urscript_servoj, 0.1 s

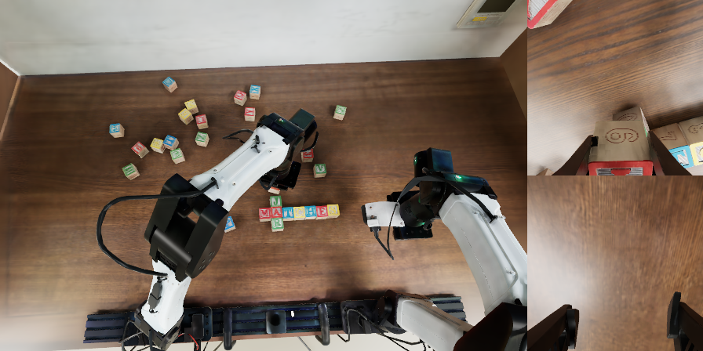R joints -12 78 48 -61 0 -102, 208 -292 91, -1 0 -100, 100 2 -1, 61. L joints -40 126 103 -68 -1 -19, 323 -14 73, -3 2 -100, -32 -95 -1, 30. Camera 70 25 794, 36 -1 -93, -4 -100 0
servoj([-0.2083, 1.3598, 0.8388, -1.0631, 0.0036, -1.7757]) # right
rq_move(103) # right
servoj([-0.7005, 2.1909, 1.7908, -1.1949, -0.0110, -0.3332]) # left
rq_move(179) # left

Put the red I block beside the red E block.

rq_move(100) # right
servoj([-0.8124, 2.1743, 1.8196, -1.1915, -0.0028, -0.7075]) # left
rq_move(209) # left
